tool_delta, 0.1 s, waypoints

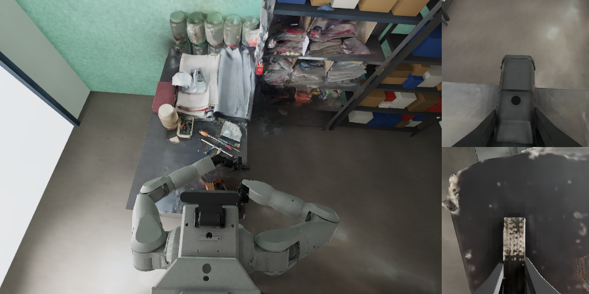R 132 1356 242, -9 95 -30, -96 0 27, 18. L 157 1350 489, 82 57 -1, -1 0 -100, 33. Camera 1373, 1 90 43, 100 -1 0

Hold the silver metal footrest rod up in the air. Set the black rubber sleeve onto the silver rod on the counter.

R499500500500499500483 L500500500500500500467
